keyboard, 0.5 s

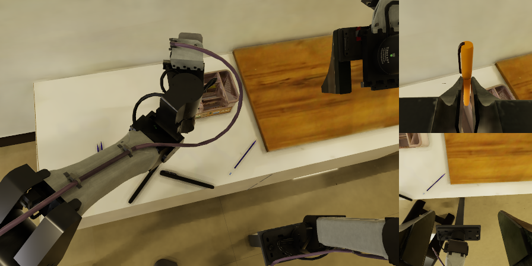R 323 425 273, -9 88 46, 98 1 19, 87. L 36 539 387, 10 7 99, 99 -11 -10, 9. Camera 737, 10 93 35, 99 -10 0

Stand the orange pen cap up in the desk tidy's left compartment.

L> d5 f56 w6 k4 j3 x9
